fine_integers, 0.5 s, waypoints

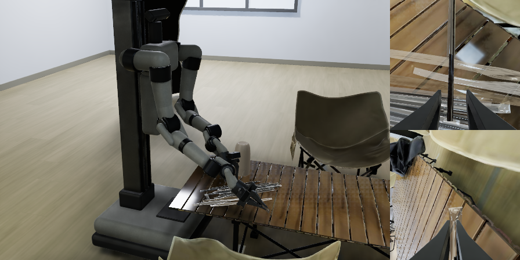R 617 -309 71, 88 -5 -47, -45 -42 -79, 6. L 450 -149 65, 52 -47 -71, -68 -73 -1, 27. Base. Camera 867 -1674 875, -34 88 -34, 93 36 0
61672,-30912,7128,-19472,12788,-12061,643,44973,-14860,6458,24917,-9806,10294,2748,0,0,0

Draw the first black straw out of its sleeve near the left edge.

61716,-30700,6927,-19589,12767,-11926,315,44956,-14839,6502,24895,-9775,10282,2818,-1,-7,-7
